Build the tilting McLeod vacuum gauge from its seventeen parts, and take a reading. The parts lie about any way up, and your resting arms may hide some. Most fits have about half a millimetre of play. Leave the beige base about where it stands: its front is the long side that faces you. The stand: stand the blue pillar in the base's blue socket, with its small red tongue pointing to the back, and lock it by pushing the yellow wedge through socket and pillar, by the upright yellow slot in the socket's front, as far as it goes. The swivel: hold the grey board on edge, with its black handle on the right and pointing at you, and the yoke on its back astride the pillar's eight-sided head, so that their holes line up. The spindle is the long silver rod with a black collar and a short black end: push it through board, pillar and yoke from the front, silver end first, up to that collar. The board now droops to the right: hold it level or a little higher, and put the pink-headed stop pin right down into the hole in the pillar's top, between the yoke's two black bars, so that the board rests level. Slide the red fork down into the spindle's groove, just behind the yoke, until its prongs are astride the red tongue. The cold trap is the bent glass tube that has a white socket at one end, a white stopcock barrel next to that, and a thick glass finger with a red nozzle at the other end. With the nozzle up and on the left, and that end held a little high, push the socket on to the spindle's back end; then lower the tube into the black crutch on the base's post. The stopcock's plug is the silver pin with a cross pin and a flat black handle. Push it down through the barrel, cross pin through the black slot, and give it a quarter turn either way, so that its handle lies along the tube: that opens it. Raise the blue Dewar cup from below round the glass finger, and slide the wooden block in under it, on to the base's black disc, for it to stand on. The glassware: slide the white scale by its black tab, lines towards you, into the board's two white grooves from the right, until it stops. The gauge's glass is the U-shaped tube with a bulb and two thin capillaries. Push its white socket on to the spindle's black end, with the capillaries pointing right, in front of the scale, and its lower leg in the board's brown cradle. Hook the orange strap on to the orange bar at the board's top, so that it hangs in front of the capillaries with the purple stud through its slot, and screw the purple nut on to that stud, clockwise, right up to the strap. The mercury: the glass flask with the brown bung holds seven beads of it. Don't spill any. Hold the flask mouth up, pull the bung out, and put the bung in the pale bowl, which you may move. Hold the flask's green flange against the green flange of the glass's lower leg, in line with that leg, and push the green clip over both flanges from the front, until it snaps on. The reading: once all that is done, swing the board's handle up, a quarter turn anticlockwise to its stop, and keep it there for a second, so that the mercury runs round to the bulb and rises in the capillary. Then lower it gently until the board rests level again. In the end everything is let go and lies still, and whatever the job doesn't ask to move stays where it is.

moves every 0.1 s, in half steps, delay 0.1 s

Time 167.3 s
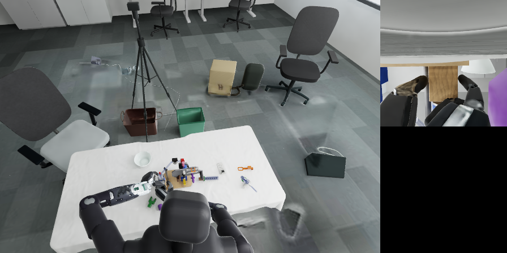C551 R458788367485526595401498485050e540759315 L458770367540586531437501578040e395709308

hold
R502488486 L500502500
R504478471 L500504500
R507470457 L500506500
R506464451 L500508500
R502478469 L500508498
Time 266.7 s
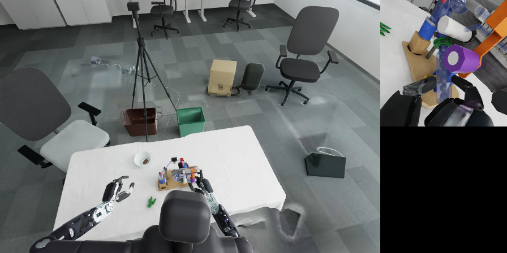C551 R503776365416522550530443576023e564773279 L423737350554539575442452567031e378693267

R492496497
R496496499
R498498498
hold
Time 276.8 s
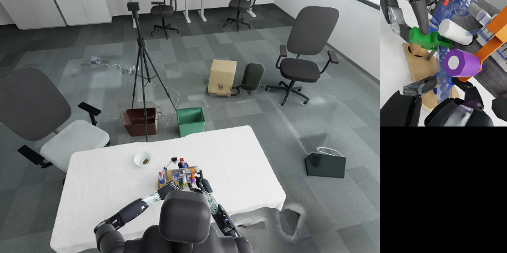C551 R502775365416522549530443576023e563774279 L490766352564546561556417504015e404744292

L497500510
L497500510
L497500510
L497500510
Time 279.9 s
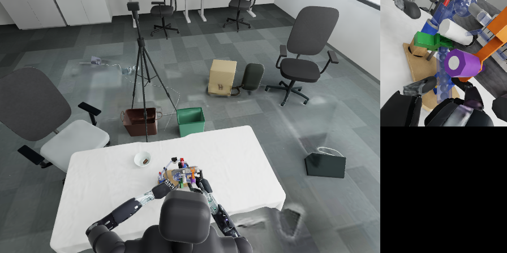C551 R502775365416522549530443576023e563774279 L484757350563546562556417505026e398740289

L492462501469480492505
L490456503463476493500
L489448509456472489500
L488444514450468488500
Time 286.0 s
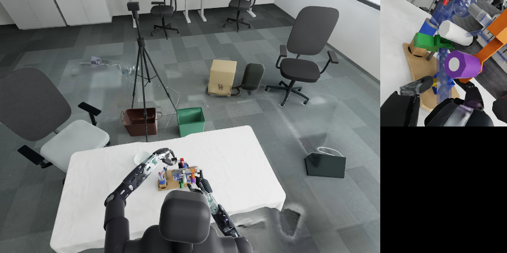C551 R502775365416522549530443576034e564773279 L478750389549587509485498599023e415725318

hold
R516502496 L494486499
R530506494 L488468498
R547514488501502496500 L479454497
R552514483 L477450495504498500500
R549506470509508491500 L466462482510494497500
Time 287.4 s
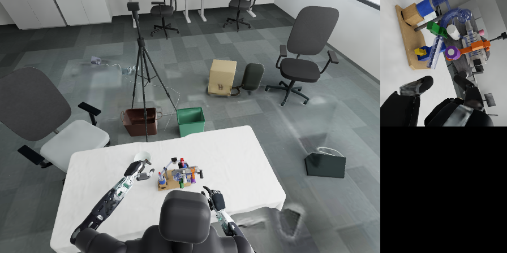C551 R522765347444517581520407532034e577767257 L446737367558564551462466586023e388730281

R516450514541520477500 L395508420530478482500
R510454519536516481500 L408506429526480485500
R508460519530512484500 L420506437522482485500
R505476511517506492500 L455506465511490493500
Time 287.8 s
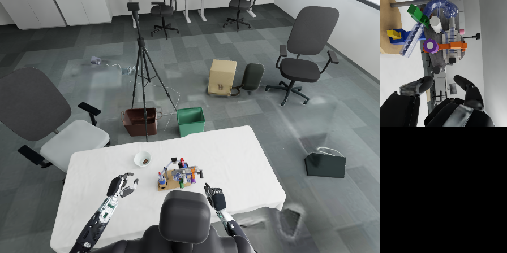C551 R524755350457500590507400504034e578767259 L426736352556542571446453570023e386730255

R502494504506502497500 L485508490
hold
hold
R494510517
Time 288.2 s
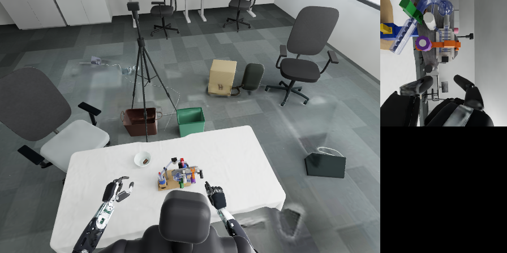C551 R525753351459496591505400498034e578768261 L423737350555539574443453567023e387730249

R488518532
R481520543
R477522545
R481520541
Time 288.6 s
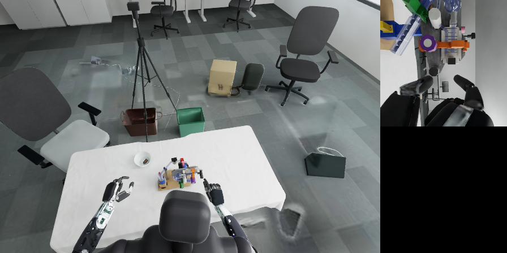C551 R522757357459497591504400499034e575770266 L423737350555539574443453567023e387730249

R484516532
R487512524e474512517
R488510520e475510511
R494508517
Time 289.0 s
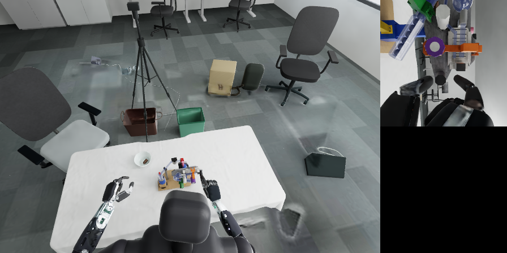C551 R519760363459497591504400498034e571772272 L423737350555539574443453567023e387730249

R496506513
R499504506500500500463
R500502502500500500463
R500500502500500500488
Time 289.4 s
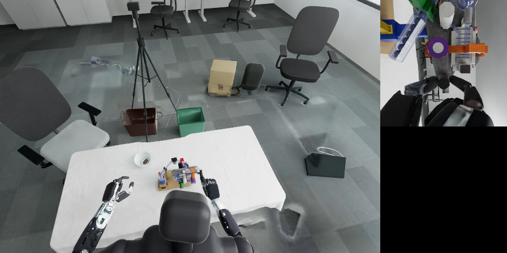C551 R518761365459497591504400498017e569772274 L423737350555539574443453567023e387730249

R500500502500500500487
R500500500500500500487
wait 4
R500494500501500494490
R502486500502500486490
R502478500503500473490
R500472500504500467490
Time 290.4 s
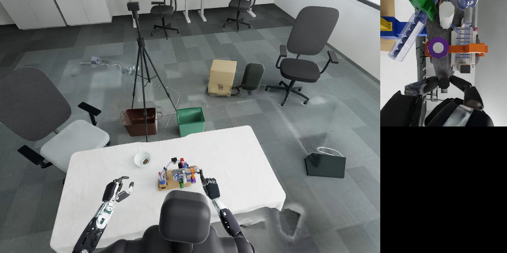C551 R518759365459499591497400498017e571771274 L423737350555539574443453567023e387730249

R496468500505500463490
R494466499507500461490
R492466497507500461490
R492468497507498461490
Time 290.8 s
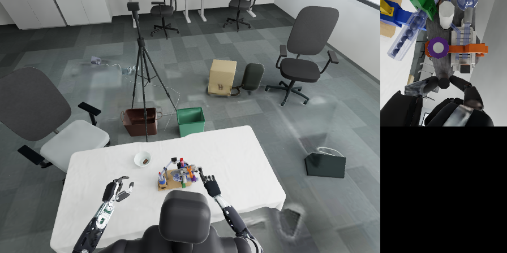C551 R518752365460506591471404494017e578767278 L423737350555539574443453567023e387730249

R488468498507498461490
R486468498507500459490
R481468496507500459490
R481470496507500459490
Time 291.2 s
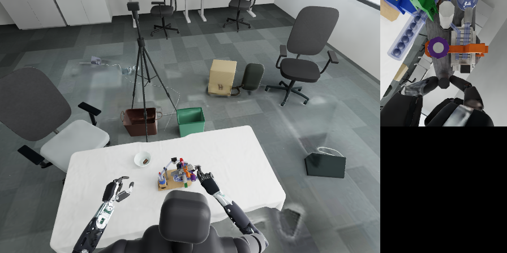C551 R515745365463513592445417489017e583762284 L423737350555539574443453567023e387730249

R477472495507498461490
R477474495507498461490
R473476495507500459490
R471476496507500459490
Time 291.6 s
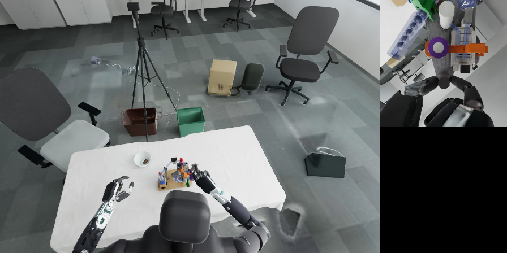C551 R511740364467519593424437486017e586757292 L423737350555539574443453567023e387730249

R471480494507500461490
R471482494507500461490
R469484494507500459490
R467486494507500459490
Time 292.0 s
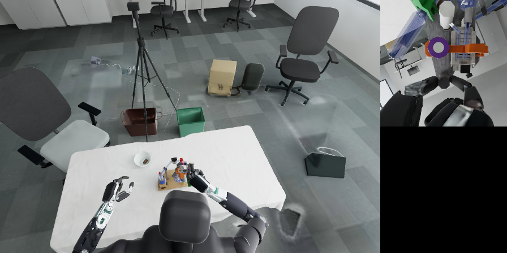C551 R505736363474523594409462484017e584752302 L423737350555539574443453567023e387730249

R465488494507498461490
R465490496507498461490
R478494499503500477490
R492498499501500494490
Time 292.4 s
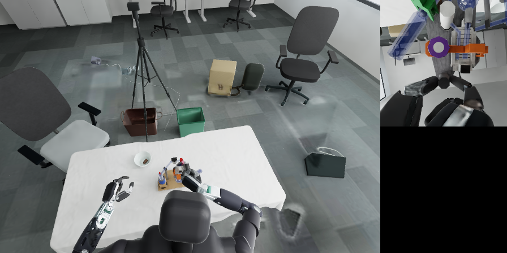C551 R498734362480525595402488483017e579748311 L423737350555539574443453567023e387730249

hold
hold
R496500499501500494490
R492498499501500490490
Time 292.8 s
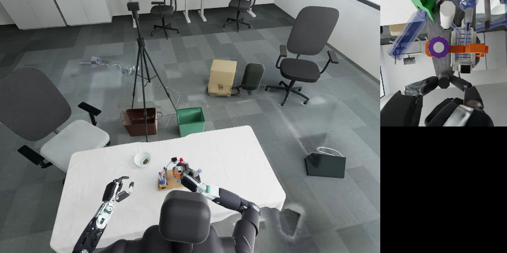C551 R498734362481526595402490483017e578748313 L423737350555539574443453567023e387730249

R492498499501500492490
R492498499501500492490
R490500499503500490490
R492500499503500492490
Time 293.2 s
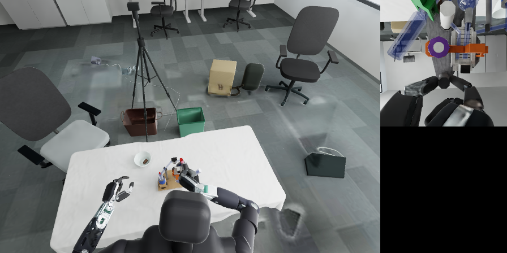C551 R496733362482526595402497483017e576747315 L423737350555539574443453567023e387730249

R492500499501500490490
R490500499500500488490
R488500500502500488490
R490500497502500488490
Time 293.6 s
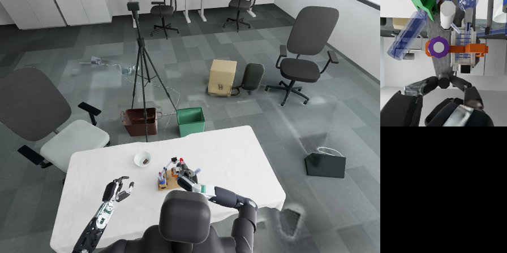C551 R494733361484526595402504483017e574746317 L423737350555539574443453567023e387730249

R494500499501500494490
R494500499501500494490
R492500499501500490490
R492500499501500492490
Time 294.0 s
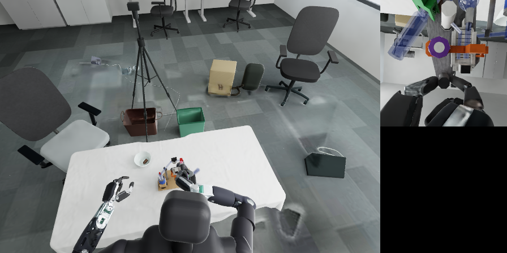C551 R493733361486526596402510483017e572745319 L423737350555539574443453567023e387730249

R496502499
R500500500
hold
R502500500
R504500498
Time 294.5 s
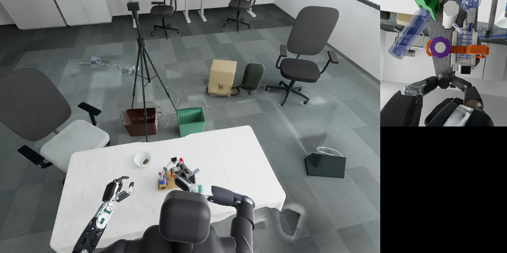C551 R492733361487526596402513483017e571744319 L423737350555539574443453567023e387730249

hold
hold
hold
hold
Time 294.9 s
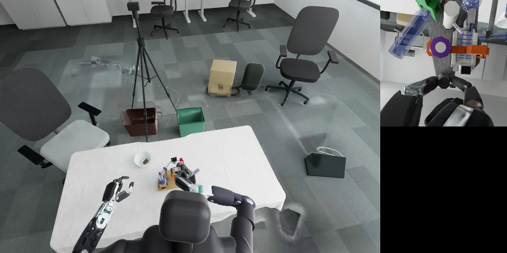C551 R493733361487526596402513483017e571744319 L423737350555539574443453567023e387730249

hold
hold
hold
hold
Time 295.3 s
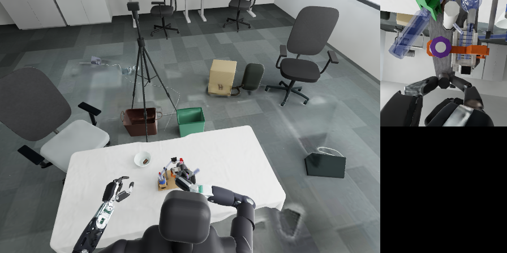C551 R493733361487526596402513483017e572744319 L423737350555539574443453567024e387730249

hold
hold
hold
hold
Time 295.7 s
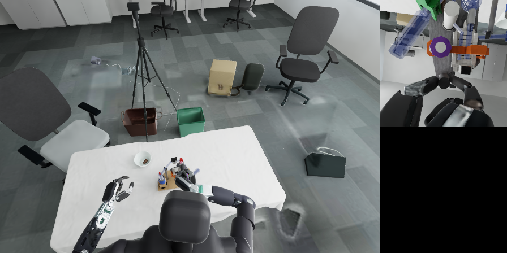C551 R493733361487526596402513483017e572744319 L423737350555539574443453567024e387730249

hold
R504500501499500508490
R508502503498500516490
R519502504495500527490
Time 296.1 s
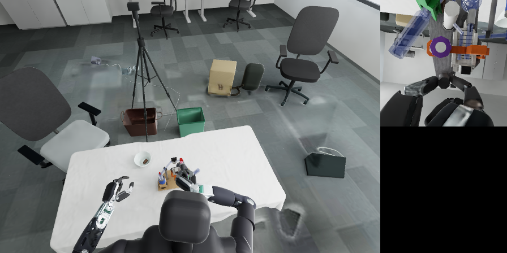C551 R493733361486526596402509483017e573745318 L423737350555539574443453567024e387730249

R527502505494500533490
R533506506495502537490
R533508506495502537490
R533510506492500535490
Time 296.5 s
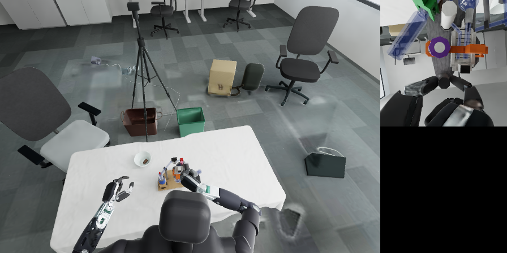C551 R499734362479525595403485483017e579748311 L423737350555539574443453567024e387730249

R533510506492500535490
R533514506495502537490
R531516506495502537490
R531518506494500535490
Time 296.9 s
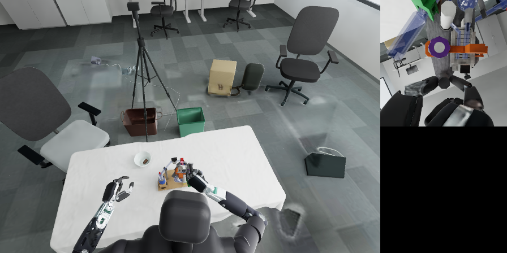C551 R505736363472523593410459484017e584752302 L423737350555539574443453567024e387730249

R529520506492500535490
R529522506492502535490
R527524507493502537490
R525528507493502537490
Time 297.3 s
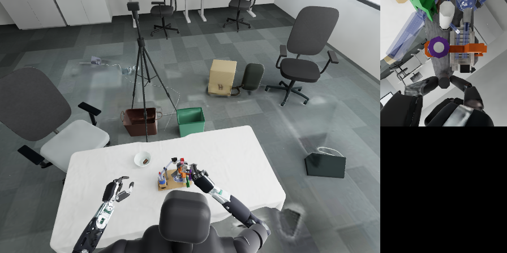C551 R510739364466519592424437485017e586756293 L423737350555539574443453567024e387730249

R525528505492502535490
R523530505492502535490
R521532505493502537490
R519534506493502537490
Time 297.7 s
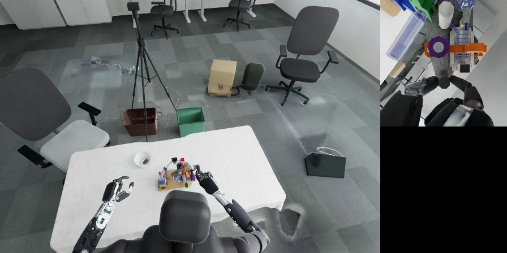C551 R514744364461514591443419488017e584761285 L423737350555539574443453567024e387730249

R517534506492502535490
R515534504492502535490
R513536504492502535490
R510538503492502535490
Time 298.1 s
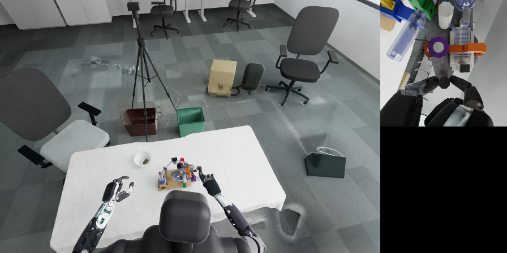C551 R517750365459507591466406492017e580766279 L423737350555539574443453567024e387730249

R508538503493502537490
R504536503492502533490
R502532502494502529490
R502526502495500523490
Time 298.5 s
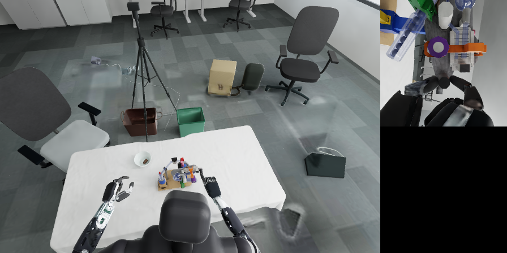C551 R518756365458500591491401496017e573770275 L423737350555539574443453567024e387730249

R502522502494500519490
R500518502496502513490
R500514500497502508490
R500510500
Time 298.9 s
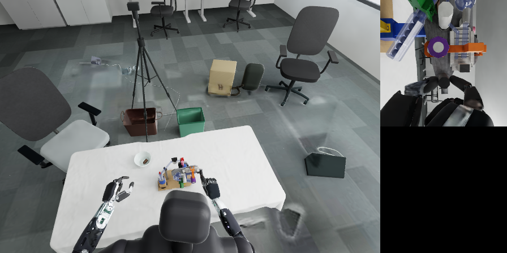C551 R519759365458497591503400498017e570772274 L423737350555539574443453567024e387730249

R500508502
R500506502
R502506502
R500506500
R500506500
R500504500
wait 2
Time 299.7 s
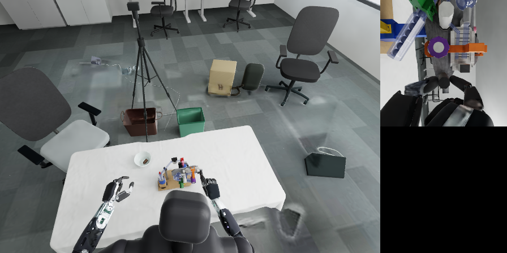C551 R519760365458497591504400498017e569772274 L423737350555539574443453567024e387730249

R500502500500500500523
R500502500500500500523
R500502500500500500516
R500496500500500500505
R500496500
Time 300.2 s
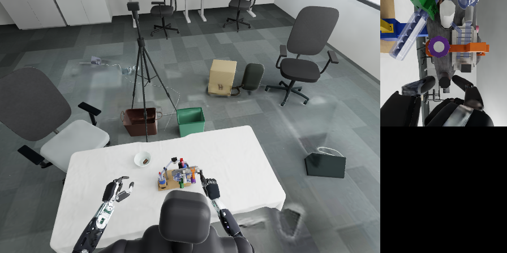C551 R519761365459498591504400499027e569772274 L423737350555539574443453567024e387730249

R500496500
hold
R506498483
R514500468
R523502459
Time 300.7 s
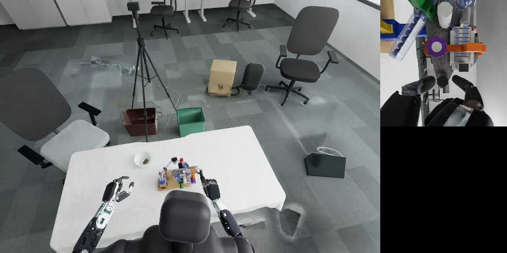C551 R519760363459497591504400499027e570772272 L423737350555539574443453567024e387730249

R527500456498498502500
R537486471489494507500
R543476487479492509500
R556458499471490512500e532480478
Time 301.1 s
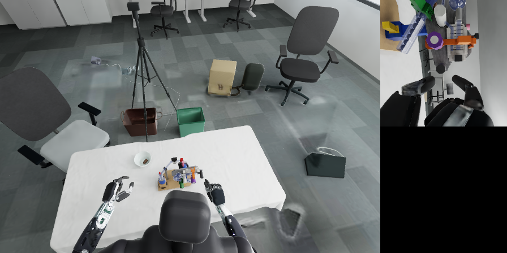C551 R526759357456501590508400505027e575769264 L423737350555539574443453567024e387730249

R567448504464488517500e536476483
R582436508458486521500
R588430511452482522500
R582432512458484519500
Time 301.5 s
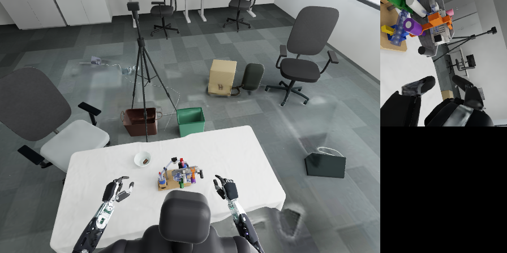C551 R540748358445520581520409536027e583764262 L423737350555539574443453567024e387730249

R574438511464486517500
R541464507481494508500
R512488502
R500500500
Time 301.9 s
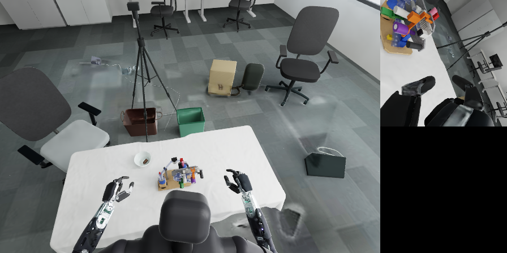C551 R552738360437530572525421555028e591758264 L423737350555539574443453567024e387730249

hold
L518502512494504503519
L533506524489506505518
L551508538483510508511
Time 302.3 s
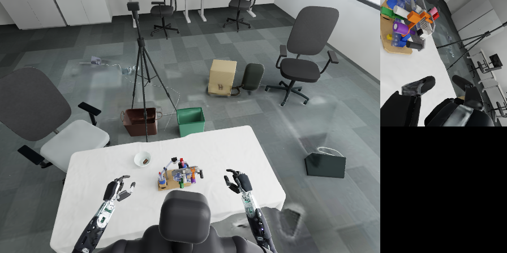C551 R552738360437530572525421555028e591758264 L425738351555542572444454569034e387731252

L560510545477514511505
L576510557473516513505
L585510566471518514500
L596508573470520516500
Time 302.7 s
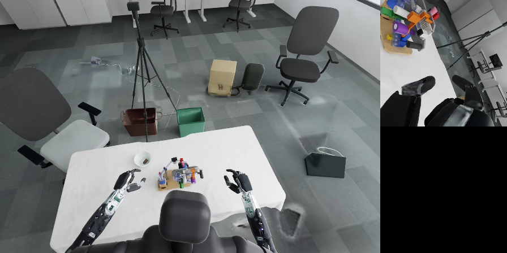C551 R552738360437530572525421555028e591758264 L438741361557559557455465582038e386731269

L598510574468520516500
L600508574470522516500
L598508574469520514500
L589504567471518514500
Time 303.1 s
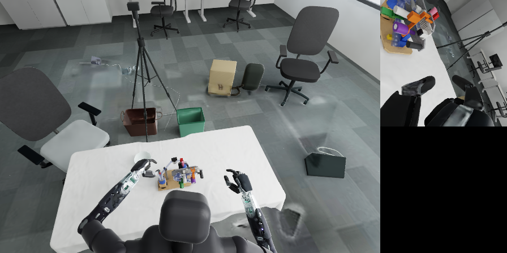C551 R552738360437530572525421555028e591758264 L457746376556577531470483594038e394729295

L580504559475516513500
L564504548481512510500
L557504539485510508500
L533502520491506505500
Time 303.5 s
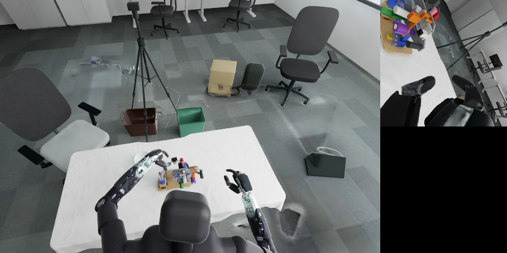C551 R552738360437530572525421555028e591758264 L471748387551585511480499598038e407725313

L513498506
hold
hold
hold
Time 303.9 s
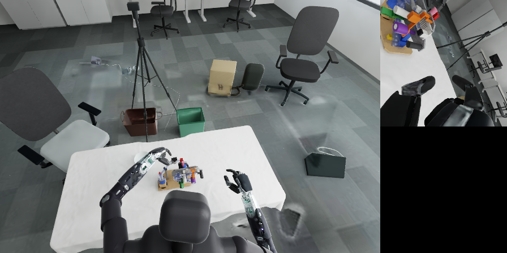C551 R552738360437530572525421555028e591758264 L474747389550586508482501598038e411723317

hold
L502504500
L504508500
L504510500
L502510500
L502510500
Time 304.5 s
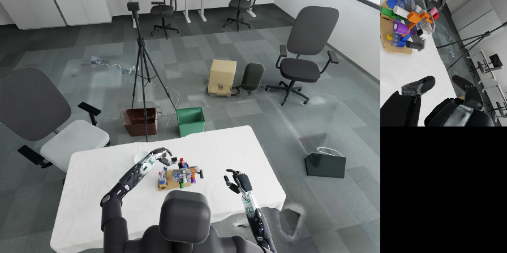C551 R552738360437530572525421555028e591758264 L474749389550586508482501598038e412724317

L504512500
L504512501
L502510500
L502508500
